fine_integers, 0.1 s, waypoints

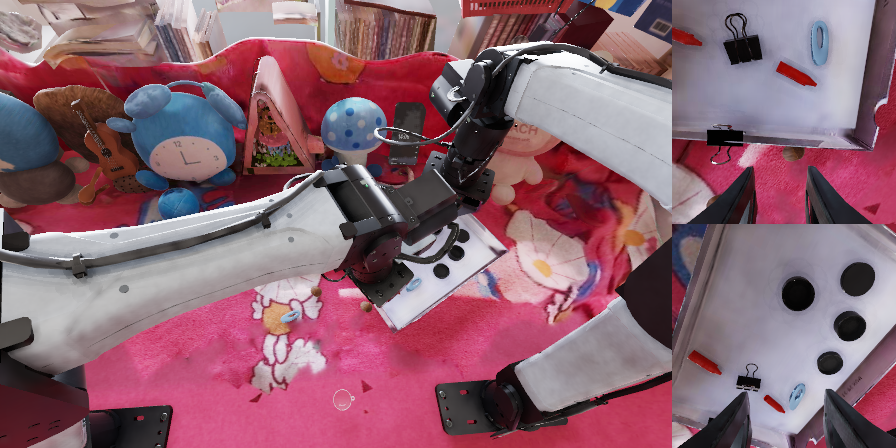R 306 -246 120, -6 0 -100, -50 -87 3, 44. L 190 -116 95, 9 -21 -97, -83 -56 5, 31. Camera 35 -26 547, 50 -7 -86, -7 -100 4
30578,-24588,12049,30185,-8062,-934,4372,19027,-11602,9525,26361,-13867,2661,3057

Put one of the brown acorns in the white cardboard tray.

29494,-20375,13884,30880,-5961,-122,4438,19088,-7097,12811,25803,-13768,3249,3442
